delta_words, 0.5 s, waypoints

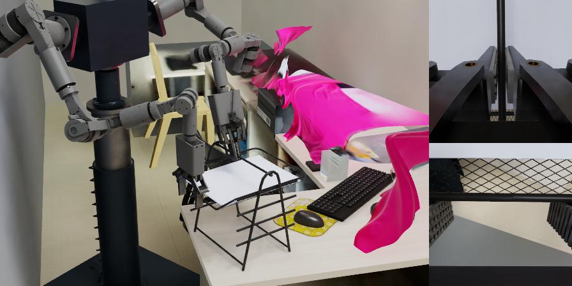R -71 854 1573, -1 100 1, 56 1 -83, 81. L 66 764 1699, 19 94 -28, -83 0 -56, 6. Camera 1055, 0 39 92, 100 0 0

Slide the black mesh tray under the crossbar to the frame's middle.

R right 4 away 2 tipaway 0 L right 0 tipaway 0 close 6
